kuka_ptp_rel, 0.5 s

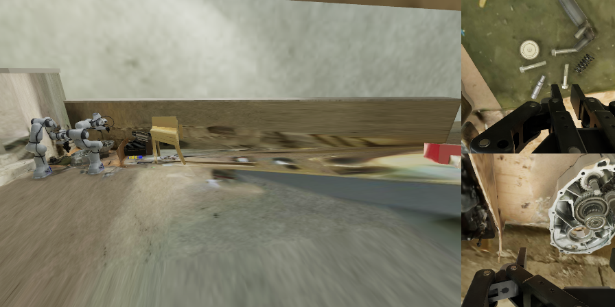R joints -3 -63 -8 -160 -4 127 -8, 352 -363 418, 51 -1 -86, 1 100 -1, 88. L joints -25 19 22 -126 -9 143 27, 553 275 99, -1 1 -100, 43 90 1, 17. Camera -2819 -1555 1229, 92 -17 -36, -19 -98 0

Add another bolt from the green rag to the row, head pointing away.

L: PTP_REL {A1 0.47, A2 0.41, A3 -0.46, A4 -0.12, A5 -0.23, A6 0.50, A7 0.09}
L: GRIP(17.5)
